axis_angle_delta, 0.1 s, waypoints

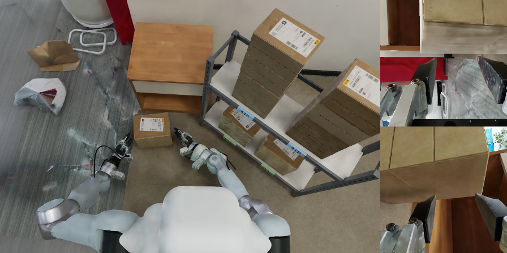R 510 105 162, 65 74 -15, 20 3 98, 47. L 472 354 161, 91 -36 -22, -25 -4 -97, 47. Camera 46 26 1519, 34 0 -94, 3 -100 1

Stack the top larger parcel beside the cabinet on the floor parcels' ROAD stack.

right position: 2.0 1.1 -0.5; rotation: -0.01 0.98 0.20 0.3; gripper: 4.7
left position: 2.5 -0.4 0.0; rotation: 0.45 -0.72 -0.53 0.4; gripper: 4.6
